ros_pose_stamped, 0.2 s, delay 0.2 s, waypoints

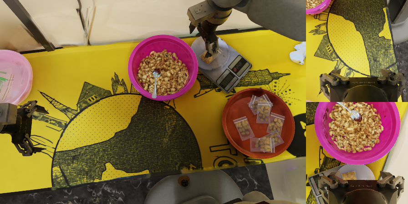R 568 -148 107, 5 8 -100, 99 12 6, 102. L 430 392 162, -4 -25 -97, -95 30 -3, 102. Camera 209 134 868, 27 -9 -96, -33 -94 -1
right_pose: {position: {x: 0.5684, y: -0.1484, z: 0.1066}, orientation: {x: -0.660, y: -0.750, z: -0.048, w: 0.008}}
right_gripper: {position: 0.1018}
left_pose: {position: {x: 0.4302, y: 0.3918, z: 0.1617}, orientation: {x: 0.587, y: -0.800, z: 0.087, w: 0.092}}
left_gripper: {position: 0.1018}

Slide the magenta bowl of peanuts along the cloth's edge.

right_pose: {position: {x: 0.5734, y: -0.1523, z: 0.1006}, orientation: {x: -0.639, y: -0.768, z: -0.025, w: -0.020}}
left_pose: {position: {x: 0.4297, y: 0.3914, z: 0.1612}, orientation: {x: 0.587, y: -0.800, z: 0.087, w: 0.092}}
